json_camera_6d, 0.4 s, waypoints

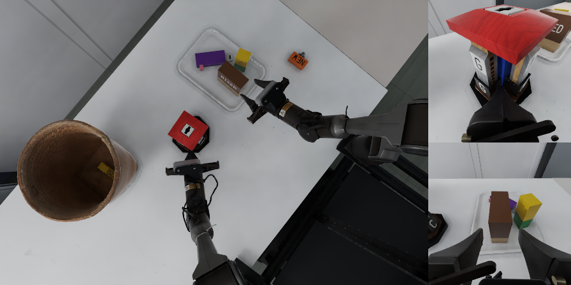R 115 -161 852, -64 -54 54, 67 -74 5, 58. L -74 21 895, -12 -84 52, 99 -13 3, 0. Camera 938, 0 -7 -100
{"right": {"position": [0.115, -0.161, 0.852], "rotation": [-0.375, -0.398, -0.837, 0.667, -0.743, 0.055], "gripper": 0.058}, "left": {"position": [-0.074, 0.021, 0.895], "rotation": [-0.042, -0.523, -0.851, 0.992, -0.126, 0.028], "gripper": 0.000}}

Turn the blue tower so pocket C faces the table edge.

{"right": {"position": [0.115, -0.161, 0.851], "rotation": [-0.375, -0.397, -0.838, 0.666, -0.744, 0.054], "gripper": 0.058}, "left": {"position": [-0.101, 0.012, 0.896], "rotation": [-0.050, -0.533, -0.845, 0.989, -0.142, 0.031], "gripper": 0.000}}
